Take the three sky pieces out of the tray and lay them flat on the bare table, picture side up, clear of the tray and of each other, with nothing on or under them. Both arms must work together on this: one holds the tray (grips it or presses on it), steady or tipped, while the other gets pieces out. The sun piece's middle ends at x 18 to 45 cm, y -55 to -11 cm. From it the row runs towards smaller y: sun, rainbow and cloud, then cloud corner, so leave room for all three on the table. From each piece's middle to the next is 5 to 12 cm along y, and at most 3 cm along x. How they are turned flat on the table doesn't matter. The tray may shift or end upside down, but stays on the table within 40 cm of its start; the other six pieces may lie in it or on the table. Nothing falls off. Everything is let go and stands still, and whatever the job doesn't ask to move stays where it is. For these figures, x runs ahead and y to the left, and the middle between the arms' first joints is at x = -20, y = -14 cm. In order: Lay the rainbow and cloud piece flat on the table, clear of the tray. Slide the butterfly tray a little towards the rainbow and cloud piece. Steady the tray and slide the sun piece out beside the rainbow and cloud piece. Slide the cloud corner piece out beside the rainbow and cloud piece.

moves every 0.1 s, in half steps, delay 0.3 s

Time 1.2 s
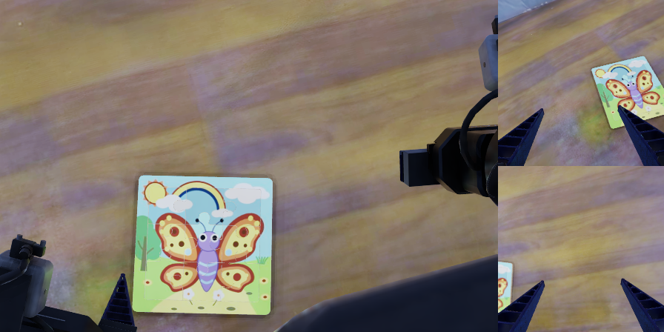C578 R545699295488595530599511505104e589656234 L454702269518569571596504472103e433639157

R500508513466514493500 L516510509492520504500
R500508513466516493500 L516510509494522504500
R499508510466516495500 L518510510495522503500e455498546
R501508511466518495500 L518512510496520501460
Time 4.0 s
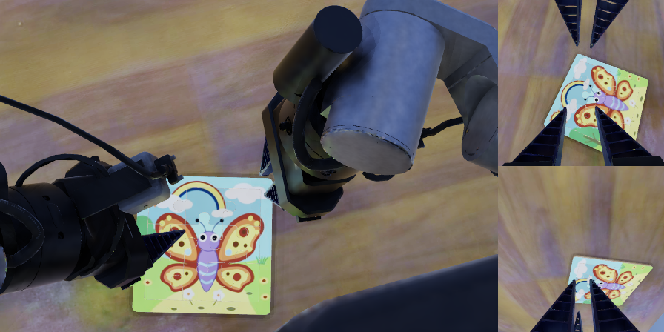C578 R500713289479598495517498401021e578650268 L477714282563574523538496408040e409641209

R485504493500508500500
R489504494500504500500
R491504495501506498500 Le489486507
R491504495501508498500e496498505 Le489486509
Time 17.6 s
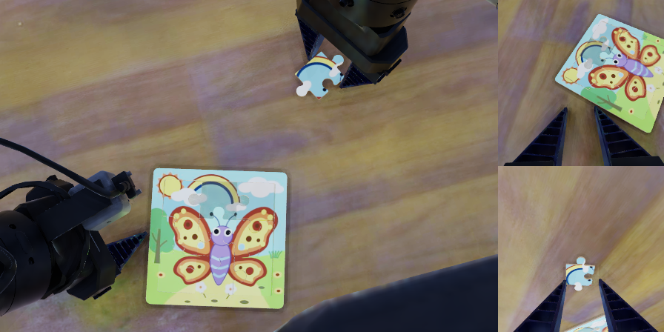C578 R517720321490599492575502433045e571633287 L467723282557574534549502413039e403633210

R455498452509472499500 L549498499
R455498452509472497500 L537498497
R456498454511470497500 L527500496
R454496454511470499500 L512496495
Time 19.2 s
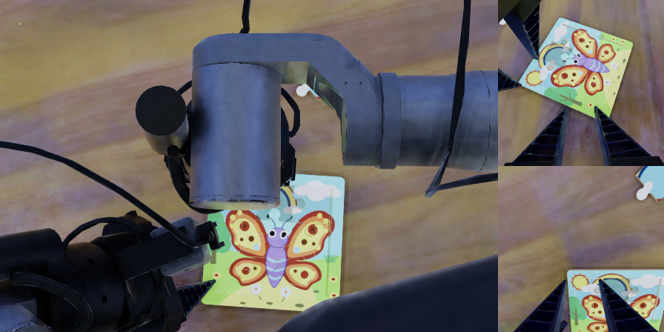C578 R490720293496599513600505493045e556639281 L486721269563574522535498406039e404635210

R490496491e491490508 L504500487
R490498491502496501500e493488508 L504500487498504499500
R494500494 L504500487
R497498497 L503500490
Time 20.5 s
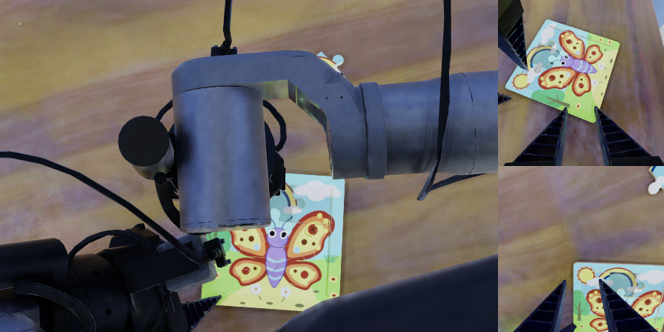C578 R488720290496599514600505498045e554638282 L487721265564574519531497405039e404635210

R504504501 L501504498500508500500
R506508502500504500500 L501508498500514500500
R510512503500508500500 L499510504500508500500
R511514504500508500500 L501510504
R511514506 L497508501
R507514504 L492512499e496492511
R513510500 L492510498e496490513
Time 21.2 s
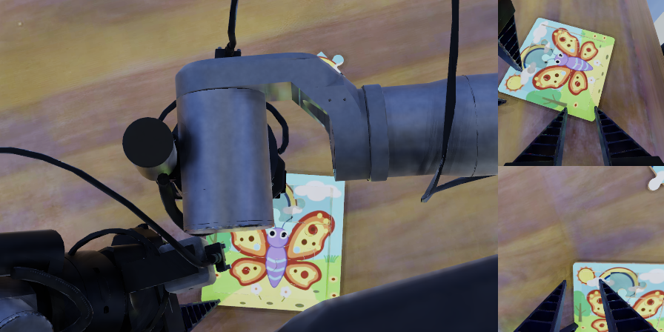C578 R489721290495599514600506494045e555638282 L487722265566574515526496403039e404635212

R517506493 L490510497
R520506490e513496506 L490510497
R521506488e513496506 L490510497
R523506487 L490510497
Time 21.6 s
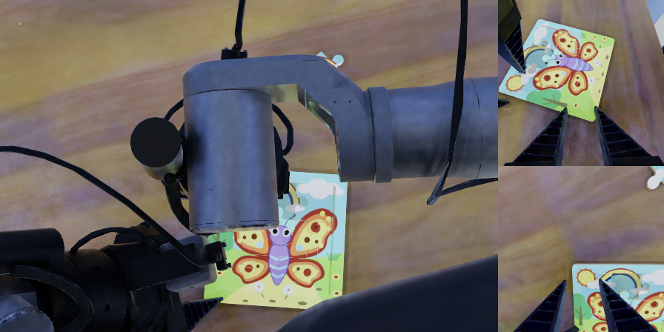C578 R490722290495599515600506493045e556639282 L488722265567573515525497403039e404634213

R521506486 L490510497
R518506491 L490510497e496490513
R513502500499500496500 L490510497e495488515
R511500506499502491500 L490510497
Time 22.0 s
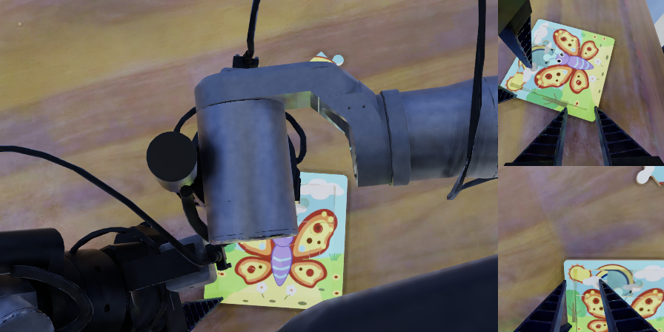C578 R492722288495599515600506493045e558638283 L488722265567573515525497403039e404634214

R509498511499502491500 L490510497
R506498515500502494500 L490510497
R506498515 L490510497
R504500508 L490510497
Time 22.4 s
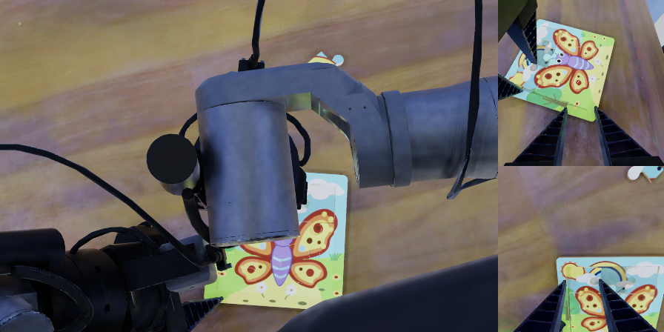C578 R494722288498599514600503493045e558638283 L488722265567573515525497403039e403633215

R503500505 L490510497
R503502505 L490510497
R503502505 L490510497
R503502503 L490510497
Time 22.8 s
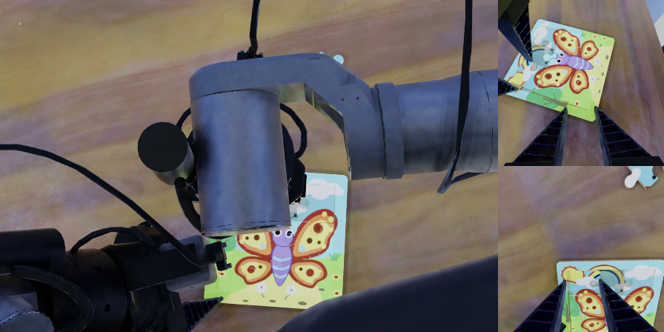C578 R494722290500599514600501492045e557637283 L488722265567573515525497403039e403633215

R503500503 L490510497
L490510497
L490510497
L490510497
L490510497
L490510497
L490510497
L490510497
R503502503 L490510497
R506504506 L490510497
R507506504 L490510497
R502508501 L490510497
R501510498 L490510497
R501510498 L490510497
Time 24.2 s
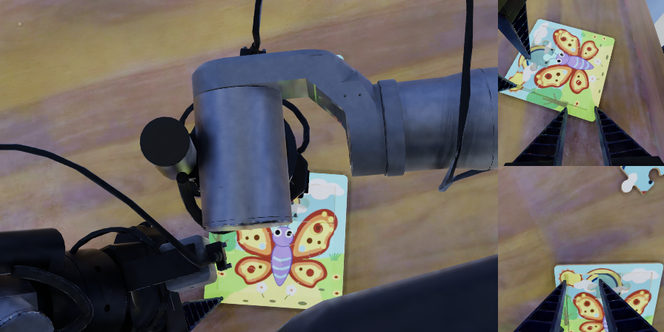C578 R495722291501599514600501492045e557637283 L488722265567573515525497403039e403633215

R499506496501498498488 L490510497
R495504496501498498488 L490510497
R495498496500498500492 L490510497
R499492497500500500495 L490510497
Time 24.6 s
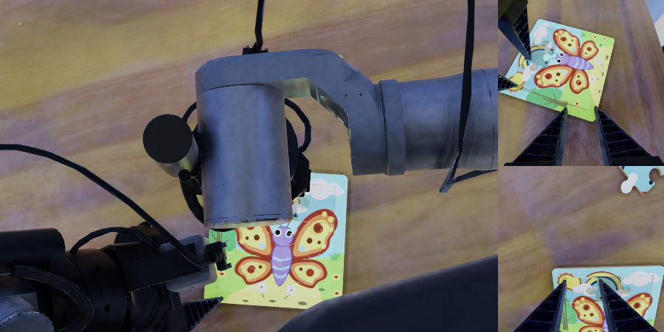C578 R495723291501599514600500492043e557637283 L488722265567573515525497403039e403633215

R499484497500500500495 L490510497
R497476497499498502495 L490510497
R497484497499498502505 L490510497
R496494499 L490510497
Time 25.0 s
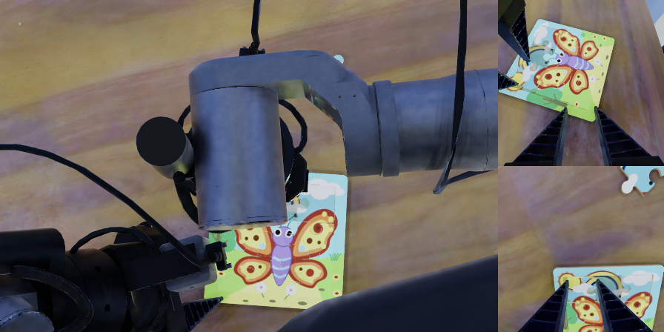C578 R495722291502599514600499492039e557637283 L488722265567573515525497403039e403633215

R497498497 L490510497
R497498497 L490510497
R497498497 L490510497
R497498497 L490510497
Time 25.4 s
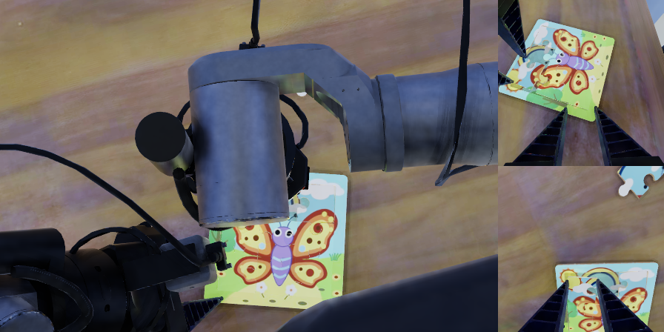C578 R495720291501599514600500493039e557636284 L488722265567573515525497403039e403633215

L490510497
L490510497
L490510497
L490510497
L490510497
L490510497
L490510497
R503500518 L490510497
R503500537 L490510497
R509504564 L490510497
R511504575 L490510497
R514504578 L490510497
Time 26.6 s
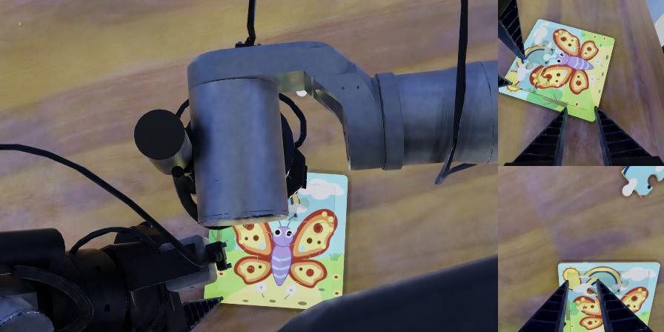C578 R494720292500599514600500494039e557636284 L488722265567573515525497403039e403633215

R514504574 L490510497
R514504568 L490510497
R511504558 L490510497
R507504544 L490510497
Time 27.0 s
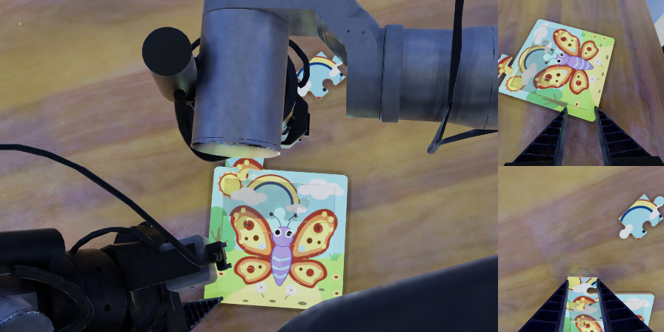C578 R495720305500599514600500495039e556633286 L488722265567573515525497403039e403633215

R505502529 L490510497
R505504525 L490510497
R505508523 L490510497
R506508521 L490510497
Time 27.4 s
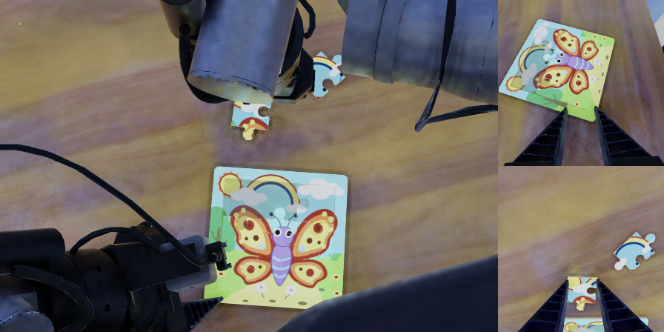C578 R497720316501599514600500494039e554630287 L488722265567573515525497403039e403633215

R505508516 L490510497
R503506516 L490510497
R504506514 L490510497
R503504509 L490510497
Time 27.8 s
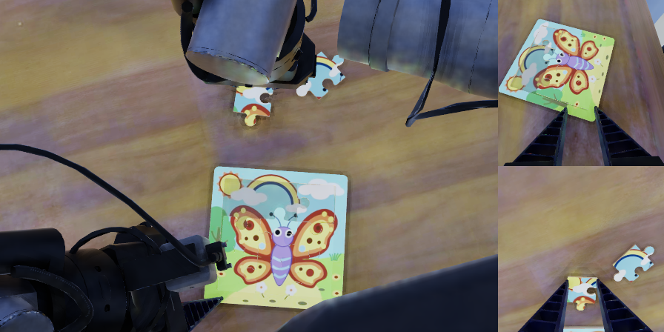C578 R497721320501599514600500494039e552630287 L488722265567573515525497403039e403633215

R503508505 L490510497
R503512503 L491510495
R504510501500502500514 L490510497
R506508502501502498508 L490510497
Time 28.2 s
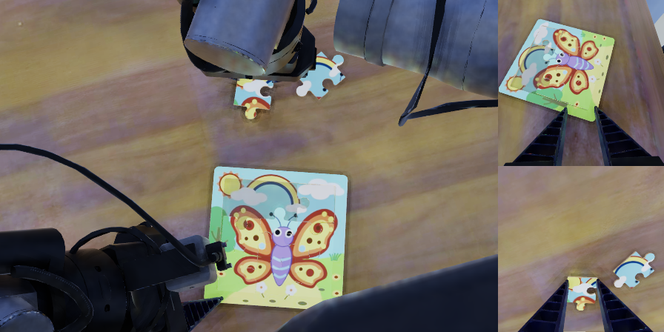C578 R497722321501599514600500493039e551630287 L488722265567573515525497403039e403633215

R506506502 L491510495
R506504502 L490510497
R506504502 L490510497
R506504502 L491510495
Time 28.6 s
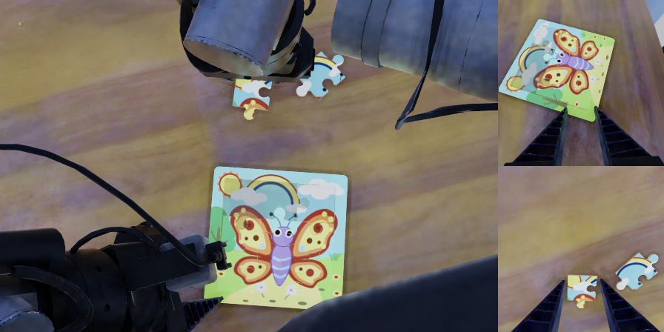C578 R497723321501599514600500493047e550630287 L488722265567573515525497403039e403633215

R506502502 L490510497
L490510497
L491510495
L491510495
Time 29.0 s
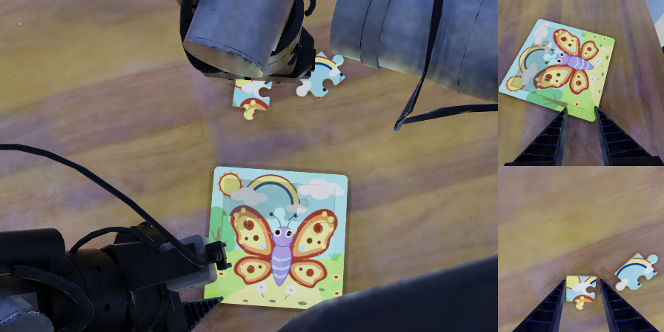C578 R497723322501599514600500493047e550630287 L488722265567573515525497403039e403633215

L490510497
L490510497
L490510497
L491510495
L491510495
R501494498 L490510497
R501488496 L490510497
R512484470 L491510495
R524482447 L491510495
R531490432498496499500 L490510497
R527494431499496497500 L490510497
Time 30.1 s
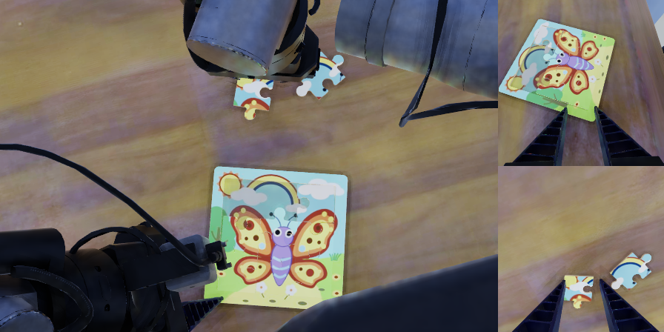C578 R500722320502599515600499491047e554630287 L488722265567573515525497403039e403633215

R529498431 L491510495
R531498432 L491510495
R532498433498498499500 L490510497
R531496432499498497500 L490510497
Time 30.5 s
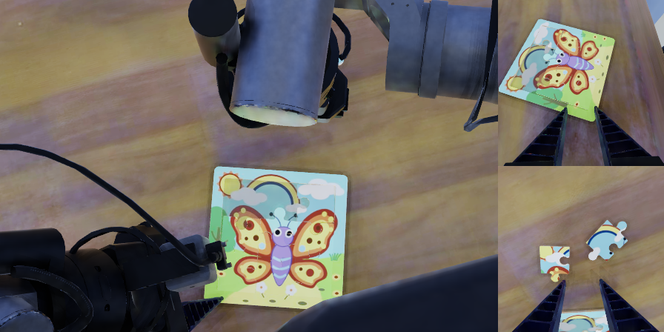C578 R506721309504599514600497491047e564632287 L488722265567573515525497403039e403633215

R529500436 L491510495
R526504441e530522478 L491510495
R517504459e518518483 L490510497
R503502478497498501500 L490510497
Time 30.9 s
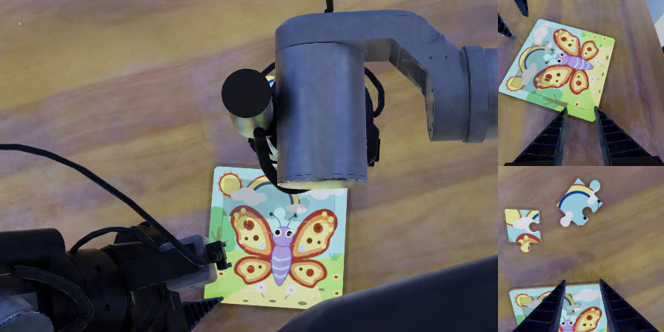C578 R515721295506599514599496491047e573635285 L488722265567573515525497403039e403633215

R498504493 L491510495
R498508493 L491510495
R497510495 L490510497
R491506495 L490510497
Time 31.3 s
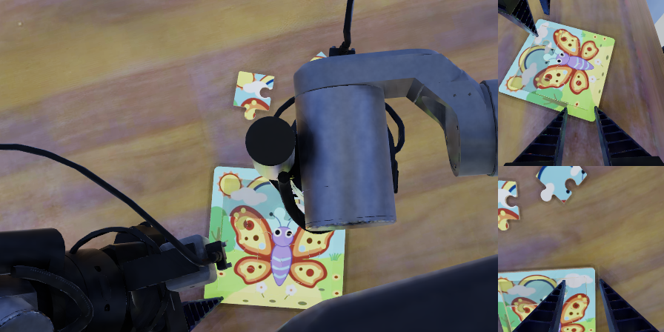C578 R518722290506599514600495491047e576637283 L488722265567573515525497403039e403633215

R484504491 L491510495
R483502488 L491510495
R483502488 L490510497
R480504485 L490510497
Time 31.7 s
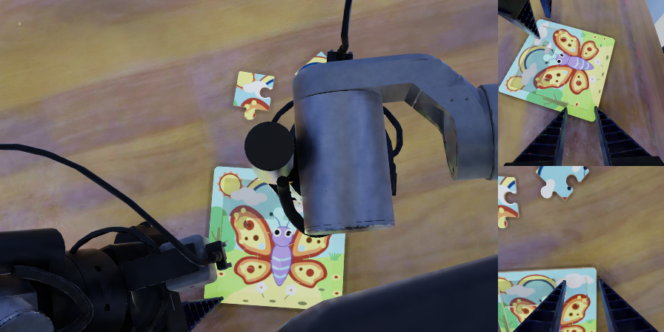C578 R516723290506599514600496492046e575638283 L488722265567573515525497403039e403633215

R478504484 L491510495
R483504486 L491510495
R488500492 L490510497
R490498497498498506500 L490510497
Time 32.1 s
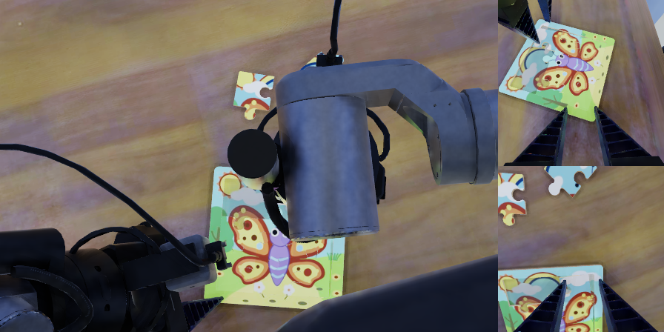C578 R514723289507599515599495491045e573638282 L488722265567573515525497403039e403633215

R491496501499498508500 L491510495
R494494504499498508500 L491510495
R494494506500498506500 L490510497
R493496502 L490510497
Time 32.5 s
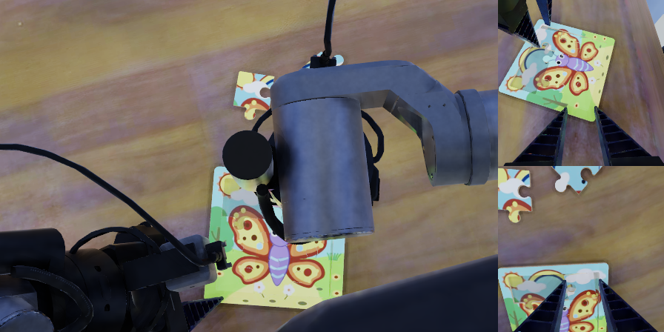C578 R513723289504599514600497492045e573638282 L488722265567573515526497403039e403633215

R493496496 L491510495
R495496496 L491510495
R495496496 L490510497
R496498499 L490510497
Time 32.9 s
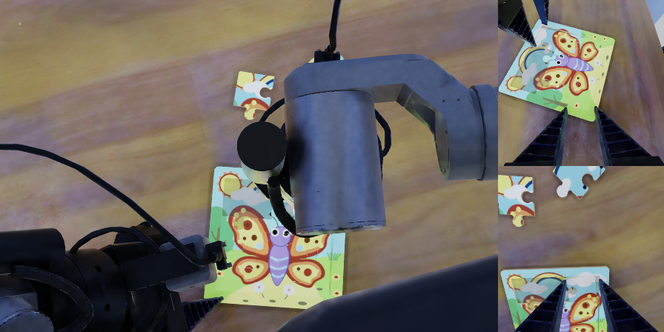C578 R513722290502599514600499492045e574638283 L488722265567573515526497403039e403633215

L491510495
L491510495
L490510497
L490510497
L491510495
L491510495
L490510497
L490510497
R498502499 L491510495
R497502497500502500500 L491510495
R499506497 L490510497
R502508501 L490510497
R504510501 L491510495
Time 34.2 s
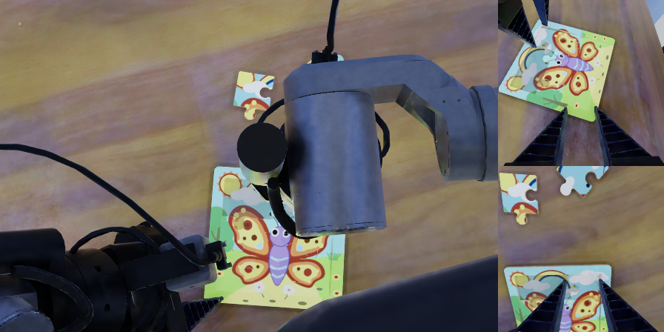C578 R512722289501599514600500492045e574638282 L488722265567573515526497403039e403633215

R506512502 L491510495
R508508501501502498488 L490510497
R512506502501502498488 L490510497
R510500501501502498492 L491510495
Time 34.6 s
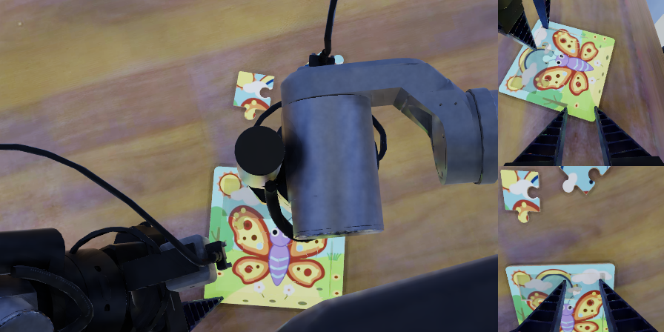C578 R511723289500599514600501492045e574638282 L488722265567573515526497403039e403633215

R506494500 L491510495
R506486500 L491510495
R504480501 L491510495
R501486504 L491510495
